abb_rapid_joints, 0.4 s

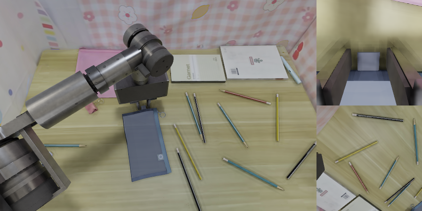R joints 56 102 74 97 -158 -55 -65, 377 -389 322, -2 -1 -100, -70 71 1, 80. L joints -131 -101 148 -64 -27 95 -67, 538 108 12, 3 0 -100, 18 -98 0, 27. Camera 212 81 586, 49 -4 -87, -4 -100 2
T_ROB_R: MoveAbsJ [55.6,102.2,74.4,96.5,-157.6,-55.4,-65.1], vmax, fine, tool0;
T_ROB_R: g_MoveTo 80.0;
T_ROB_L: MoveAbsJ [-130.5,-101.5,147.7,-64.0,-26.8,95.2,-67.0], vmax, fine, tool0;
T_ROB_L: g_MoveTo 26.5;

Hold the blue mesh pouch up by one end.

T_ROB_L: MoveAbsJ [-130.5,-101.5,147.7,-64.0,-26.8,95.1,-67.0], vmax, fine, tool0;
T_ROB_L: g_MoveTo 0.0;
